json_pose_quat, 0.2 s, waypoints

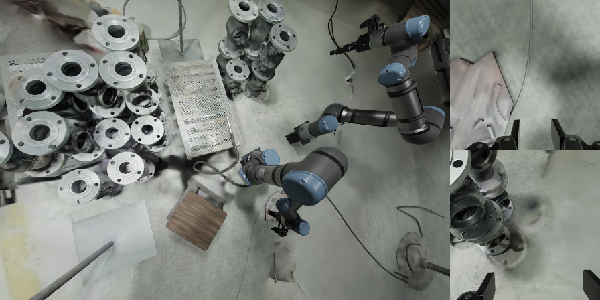R 376 -316 594, 47 0 -88, 0 -100 -1, 88. L -365 340 171, 0 0 -100, 77 64 0, 36. Camera 139 709 1172, 4 -27 -96, -47 -85 22
{"right": {"position": [0.376, -0.316, 0.594], "rotation": [0.002, -0.970, 0.003, -0.244], "gripper": 0.088}, "left": {"position": [-0.365, 0.340, 0.171], "rotation": [0.002, 0.422, 0.906, -0.001], "gripper": 0.036}}

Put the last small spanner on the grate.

{"left": {"position": [-0.395, 0.283, 0.096], "rotation": [0.001, 0.395, 0.918, -0.001]}}
